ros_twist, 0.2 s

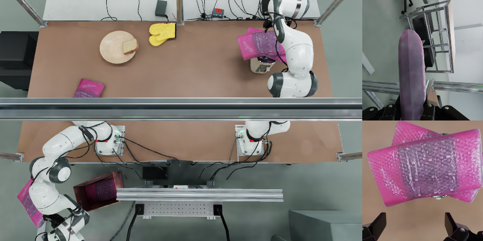R 569 -583 1173, -6 0 -100, -5 -100 1, 89. L -521 856 846, 45 82 -36, 23 29 93, 32. Camera -307 -9 2358, 25 0 -97, 0 -100 0

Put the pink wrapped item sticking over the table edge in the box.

right_twist: {linear: {x: 0.000, y: 0.000, z: 0.000}, angular: {x: 0.00, y: 0.00, z: 0.00}}
right_gripper: {position: 0.089}
left_twist: {linear: {x: -0.048, y: -0.033, z: -0.220}, angular: {x: -0.21, y: 0.36, z: 0.81}}
left_gripper: {position: 0.000}
